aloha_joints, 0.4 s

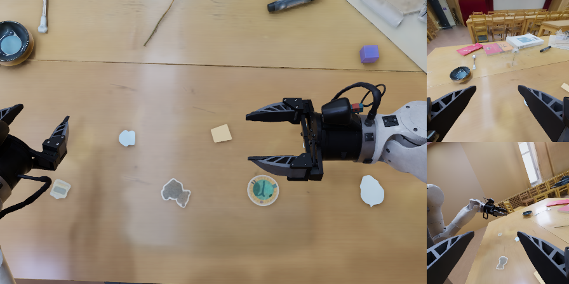R joints -168 31 120 -104 101 -32 56, 303 -63 207, 0 100 -1, 91 0 -42, 82. L joints 117 -81 -125 -134 5 49 -51, 355 300 152, 80 -23 -56, -27 -96 1, 82. Camera 149 0 858, 23 0 -97, 0 -100 0
[2.034, -1.418, -2.174, -2.346, 0.082, 0.849, -0.893, 1.00, -2.939, 0.536, 2.098, -1.820, 1.761, -0.551, 0.979, 1.00]

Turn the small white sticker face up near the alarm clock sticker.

[2.052, -1.343, -2.172, -2.332, 0.073, 0.823, -0.892, 1.00, -2.939, 0.538, 2.097, -1.820, 1.763, -0.551, 0.978, 1.00]
